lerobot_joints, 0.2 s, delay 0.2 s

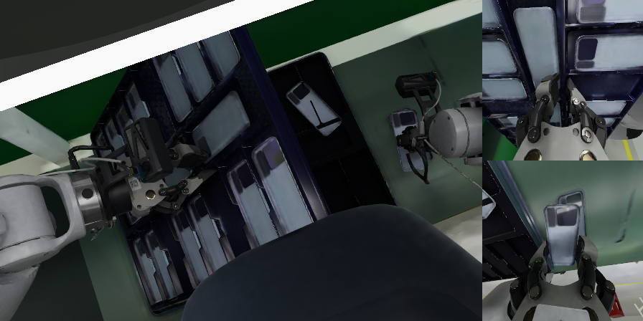R joints -122 44 75 -123 58 18 -1, 279 -392 74, 20 -4 -98, -23 -97 -1, 53. L joints 35 -30 -42 -122 7 -37 -34, 319 23 374, 0 -94 -35, -100 -1 1, 10. Camera 193 19 1003, 18 -7 -98, -37 -93 0
{"right_j1.pos": -122.0, "right_j2.pos": 43.6, "right_j3.pos": 75.0, "right_j4.pos": -123.3, "right_j5.pos": 57.6, "right_j6.pos": 18.4, "right_j7.pos": -0.6, "right_grip.pos": 44, "left_j1.pos": 34.5, "left_j2.pos": -29.7, "left_j3.pos": -42.3, "left_j4.pos": -122.0, "left_j5.pos": 6.8, "left_j6.pos": -36.9, "left_j7.pos": -33.8, "left_grip.pos": 9}

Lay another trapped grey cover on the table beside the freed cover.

{"right_j1.pos": -118.8, "right_j2.pos": 42.9, "right_j3.pos": 67.0, "right_j4.pos": -115.7, "right_j5.pos": 46.9, "right_j6.pos": 8.6, "right_j7.pos": 5.3, "right_grip.pos": 31, "left_j1.pos": 34.5, "left_j2.pos": -29.7, "left_j3.pos": -42.3, "left_j4.pos": -122.0, "left_j5.pos": 6.8, "left_j6.pos": -36.9, "left_j7.pos": -33.8, "left_grip.pos": 0}
